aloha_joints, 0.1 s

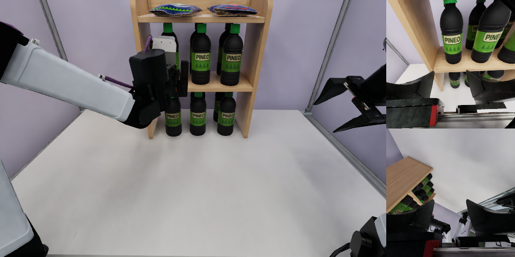R joints -24 89 86 -72 -20 54, 306 -348 220, 37 21 -90, -89 -21 -41, 87. L joints -38 98 57 47 -40 8, 453 97 258, 100 5 8, 5 -100 -7, 87. Camera -137 7 459, 84 0 -54, 0 -100 1
[-0.665, 1.715, 1.003, 0.813, -0.700, 0.135, 0.99, -0.413, 1.547, 1.502, -1.265, -0.348, 0.936, 1.00]

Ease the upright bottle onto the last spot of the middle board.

[-0.667, 1.720, 1.003, 0.804, -0.702, 0.133, 1.00, -0.413, 1.547, 1.502, -1.265, -0.348, 0.936, 1.00]
